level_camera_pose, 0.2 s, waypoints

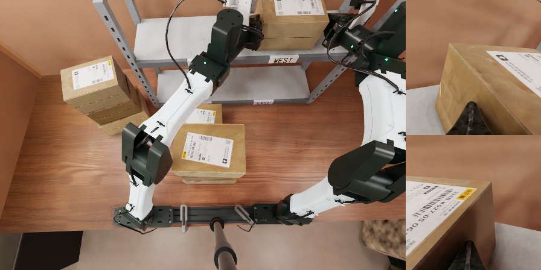R 326 410 491, -48 14 87, 88 16 46, 0. L 138 406 490, 59 9 80, 78 -29 -55, 0. Camera 786, -4 94 33, 100 4 0
R582602373452514587588516546000 L535602373559509580578471445000

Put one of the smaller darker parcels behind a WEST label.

R588604372461516591592514537000 L527602375550510586584471454000
